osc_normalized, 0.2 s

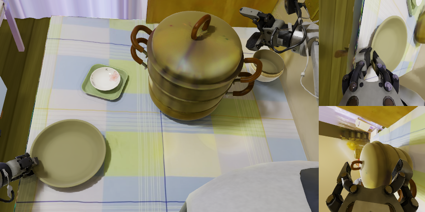R 634 -134 282, 64 69 -34, 4 -47 -88, 121. L 346 447 26, 56 -38 -74, 21 -79 57, 2. Camera -4 200 852, 54 -12 -83, -7 -99 10

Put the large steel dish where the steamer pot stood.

[0.000, 0.000, 0.000, 0.000, 0.000, 0.000, -1.00, 0.001, 0.001, 0.002, 0.000, 0.000, 0.000, 1.00]
